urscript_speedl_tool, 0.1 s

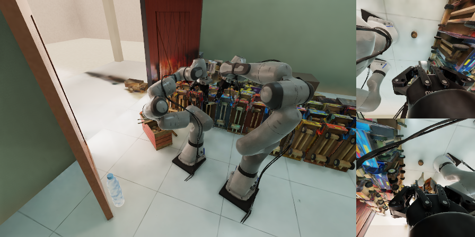R 297 583 1146, -33 94 9, -26 0 -96, 46. L 236 623 1166, 27 96 -7, 28 0 96, 24. Camera 980, 0 56 83, 100 0 0

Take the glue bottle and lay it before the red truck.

speedl(in_tool([-0.015, 0.000, 0.063, 0.00, 0.00, 0.00]), a=5) # right
rq_move(122) # right
speedl(in_tool([0.000, 0.000, 0.000, 0.00, 0.00, 0.00]), a=5) # left
rq_move(255) # left
